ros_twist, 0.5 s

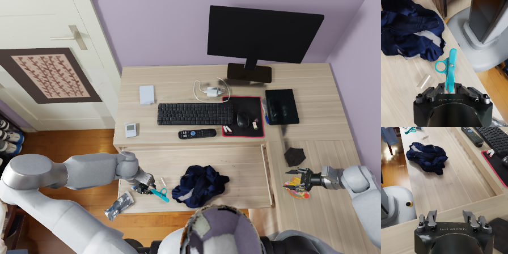R 310 -373 151, 25 59 -77, 94 -34 5, 58. L 302 216 70, -10 -25 -96, -88 48 -4, 21. Camera -9 42 1314, 46 0 -89, -4 -100 -1

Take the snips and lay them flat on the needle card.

right_twist: {linear: {x: 0.045, y: 0.112, z: 0.034}, angular: {x: -0.12, y: 0.01, z: 0.37}}
right_gripper: {position: 0.044}
left_twist: {linear: {x: 0.043, y: -0.132, z: 0.042}, angular: {x: -0.14, y: 0.03, z: 0.50}}
left_gripper: {position: 0.010}
